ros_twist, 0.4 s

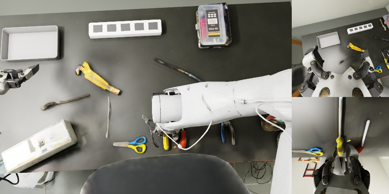R 255 -72 18, -21 -1 -98, 0 -100 1, 29. L 456 342 294, 78 -23 -58, -26 -96 4, 121. Camera 199 5 969, 20 -1 -98, -6 -100 0

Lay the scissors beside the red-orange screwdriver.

right_twist: {linear: {x: -0.005, y: 0.035, z: 0.093}, angular: {x: 0.07, y: -0.25, z: 0.52}}
right_gripper: {position: 0.070}
left_twist: {linear: {x: 0.000, y: 0.000, z: 0.000}, angular: {x: 0.00, y: 0.00, z: 0.00}}
left_gripper: {position: 0.121}
